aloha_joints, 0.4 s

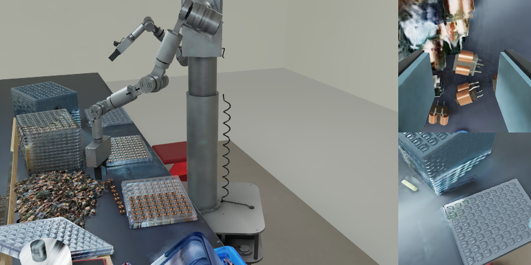R joints 123 -86 71 102 -2 -89 -161, 528 -413 405, 72 -2 -69, -1 -100 3, 82. L joints -115 -94 111 -36 -5 61 -7, 431 382 49, 0 1 -100, -19 -98 -1, 37. Torso joints 169. Base. Camera -62 2133 885, 4 -94 -34, -100 -4 0
[-2.000, -1.646, 1.930, -0.634, -0.086, 1.071, -0.128, 0.45, 2.146, -1.504, 1.231, 1.783, -0.036, -1.548, -2.810, 1.00, 0.169, 0.000, 0.000, 0.000]

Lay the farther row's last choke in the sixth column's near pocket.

[-2.124, -1.681, 2.010, -0.264, -0.190, 0.823, -0.096, 0.46, 2.146, -1.504, 1.231, 1.783, -0.036, -1.548, -2.810, 1.00, 0.169, 0.000, 0.000, 0.000]
